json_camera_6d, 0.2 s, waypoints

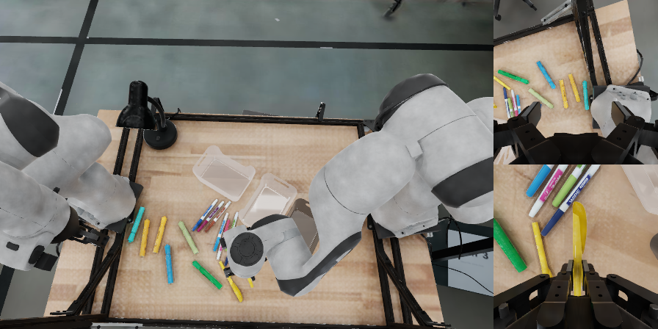R -5 314 932, -2 42 91, 92 -34 18, 9. L -360 159 679, -2 42 91, -95 -28 11, 85. Camera 1043, 2 -42 -91
{"right": {"position": [-0.005, 0.314, 0.932], "rotation": [-0.384, -0.839, 0.385, 0.923, -0.341, 0.176], "gripper": 0.009}, "left": {"position": [-0.360, 0.159, 0.679], "rotation": [-0.303, 0.860, -0.411, -0.953, -0.285, 0.107], "gripper": 0.085}}

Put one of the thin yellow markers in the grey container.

{"right": {"position": [0.006, 0.292, 0.897], "rotation": [-0.271, -0.877, 0.396, 0.962, -0.236, 0.136], "gripper": 0.000}, "left": {"position": [-0.360, 0.159, 0.679], "rotation": [-0.305, 0.860, -0.410, -0.952, -0.286, 0.107], "gripper": 0.085}}
